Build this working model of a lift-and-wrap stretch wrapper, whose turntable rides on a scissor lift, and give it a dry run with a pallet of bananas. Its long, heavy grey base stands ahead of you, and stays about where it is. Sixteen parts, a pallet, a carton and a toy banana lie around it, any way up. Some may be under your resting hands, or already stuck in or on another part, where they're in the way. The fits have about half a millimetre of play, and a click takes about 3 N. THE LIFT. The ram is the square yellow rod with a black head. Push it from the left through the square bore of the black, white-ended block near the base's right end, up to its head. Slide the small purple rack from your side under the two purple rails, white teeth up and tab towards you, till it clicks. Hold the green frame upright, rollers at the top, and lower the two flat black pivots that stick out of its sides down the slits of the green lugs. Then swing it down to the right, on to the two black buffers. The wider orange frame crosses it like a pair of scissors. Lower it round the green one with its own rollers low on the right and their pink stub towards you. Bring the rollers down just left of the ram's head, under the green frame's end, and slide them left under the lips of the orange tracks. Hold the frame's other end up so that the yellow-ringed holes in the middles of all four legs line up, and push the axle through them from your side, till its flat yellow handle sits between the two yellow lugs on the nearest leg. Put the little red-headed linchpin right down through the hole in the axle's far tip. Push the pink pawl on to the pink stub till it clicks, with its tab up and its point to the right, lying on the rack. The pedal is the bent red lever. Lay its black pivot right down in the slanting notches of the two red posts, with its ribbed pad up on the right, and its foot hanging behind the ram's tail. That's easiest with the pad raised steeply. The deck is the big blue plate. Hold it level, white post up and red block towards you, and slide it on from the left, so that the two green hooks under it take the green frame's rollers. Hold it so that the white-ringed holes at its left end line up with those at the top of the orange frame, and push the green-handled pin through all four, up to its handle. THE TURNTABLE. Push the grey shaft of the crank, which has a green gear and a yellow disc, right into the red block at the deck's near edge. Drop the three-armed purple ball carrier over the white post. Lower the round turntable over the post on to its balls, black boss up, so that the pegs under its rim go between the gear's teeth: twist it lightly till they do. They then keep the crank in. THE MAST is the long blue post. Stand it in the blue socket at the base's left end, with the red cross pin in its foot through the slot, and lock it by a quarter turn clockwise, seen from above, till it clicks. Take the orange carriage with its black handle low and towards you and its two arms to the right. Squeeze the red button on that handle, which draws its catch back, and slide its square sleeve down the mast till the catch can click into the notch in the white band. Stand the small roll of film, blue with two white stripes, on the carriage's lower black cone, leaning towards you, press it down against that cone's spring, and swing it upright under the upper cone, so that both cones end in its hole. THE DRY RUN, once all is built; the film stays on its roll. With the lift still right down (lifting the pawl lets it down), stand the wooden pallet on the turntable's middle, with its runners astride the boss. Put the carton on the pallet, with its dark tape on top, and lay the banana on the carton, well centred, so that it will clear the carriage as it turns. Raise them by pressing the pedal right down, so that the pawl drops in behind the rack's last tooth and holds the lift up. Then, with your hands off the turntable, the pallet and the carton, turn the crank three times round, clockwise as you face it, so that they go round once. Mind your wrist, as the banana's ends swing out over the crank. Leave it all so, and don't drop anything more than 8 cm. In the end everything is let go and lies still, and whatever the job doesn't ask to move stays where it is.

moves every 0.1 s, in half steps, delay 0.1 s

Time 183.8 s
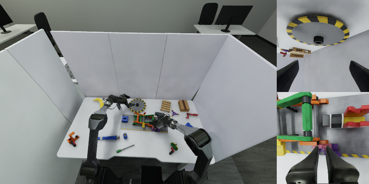C546 R538719361484594530598519493013 L485711422573557538453501588099

R510518489495500498500
R512494482495500498500
R517470475494500496500
R520456471494500496500
R517440475
R512456484
